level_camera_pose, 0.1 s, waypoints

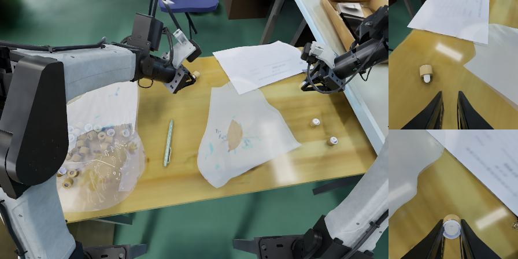R 340 476 390, -43 89 15, 37 2 93, 21. L -1 482 411, 64 68 36, 57 -10 -82, 19. Camera 551, 2 89 45, 100 -3 0
R585619348457589515537502593021 L500621353564568536557490418019

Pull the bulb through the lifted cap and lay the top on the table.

R570612339444582510528507596000 L502614344573557538550494413019
